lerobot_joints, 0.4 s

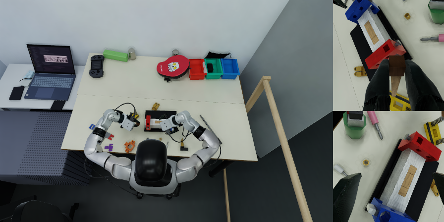R joints -60 -55 48 -13 16 17 70, 275 -32 148, 1 60 -80, 82 45 35, 81. L joints -46 69 -37 5 -21 -26 -76, 282 118 154, 8 -71 -70, -74 42 -52, 15. Camera -155 -40 1126, 48 0 -88, 3 -100 2
{"right_j1.pos": -60.3, "right_j2.pos": -55.4, "right_j3.pos": 47.9, "right_j4.pos": -12.7, "right_j5.pos": 16.4, "right_j6.pos": 17.3, "right_j7.pos": 70.2, "right_grip.pos": 99, "left_j1.pos": -45.6, "left_j2.pos": 69.2, "left_j3.pos": -37.3, "left_j4.pos": 5.5, "left_j5.pos": -21.2, "left_j6.pos": -25.7, "left_j7.pos": -75.6, "left_grip.pos": 19}

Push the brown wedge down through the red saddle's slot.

{"right_j1.pos": -51.9, "right_j2.pos": -53.7, "right_j3.pos": 41.7, "right_j4.pos": -15.4, "right_j5.pos": 30.0, "right_j6.pos": 25.4, "right_j7.pos": 62.7, "right_grip.pos": 100, "left_j1.pos": -51.0, "left_j2.pos": 63.2, "left_j3.pos": -39.4, "left_j4.pos": 9.2, "left_j5.pos": -33.2, "left_j6.pos": -9.1, "left_j7.pos": -75.5, "left_grip.pos": 0}
